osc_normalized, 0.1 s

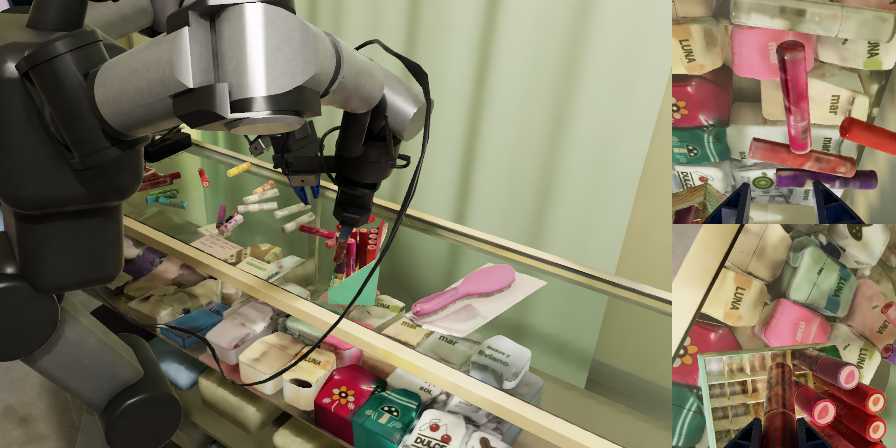R 349 -247 129, 3 41 -91, 64 69 33, 16. L 408 -35 94, 13 -28 -95, 91 42 0, 29. Camera -156 -1016 648, 47 74 -48, 84 -54 -1

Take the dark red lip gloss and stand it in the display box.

[0.001, 0.001, -0.014, 0.000, 0.000, 0.000, 1.00, 0.003, 0.005, -0.012, 0.013, 0.003, 0.008, 0.43]
